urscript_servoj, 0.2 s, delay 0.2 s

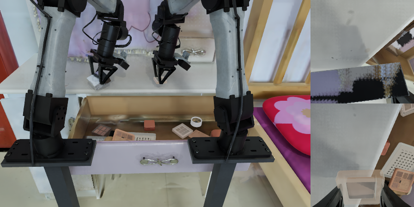R joints 21 113 82 -57 -11 97, 333 -66 42, -5 19 -98, -97 -25 0, 41. L joints -18 121 92 -77 -13 36, 328 161 47, -18 31 -93, -83 -55 -2, 64. Camera -411 -3 413, 84 -5 -55, -5 -100 3
servoj([0.3719, 1.9689, 1.4249, -0.9972, -0.1912, 1.6919]) # right
rq_move(148) # right
servoj([-0.3214, 2.1092, 1.6038, -1.3483, -0.2317, 0.6229]) # left
rq_move(88) # left

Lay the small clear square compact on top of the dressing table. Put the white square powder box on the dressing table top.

servoj([0.3620, 2.1553, 1.7318, -1.0985, -0.1828, 1.8469]) # right
rq_move(175) # right
servoj([-0.2239, 2.2193, 1.8040, -1.3774, -0.4119, 1.0513]) # left
rq_move(116) # left
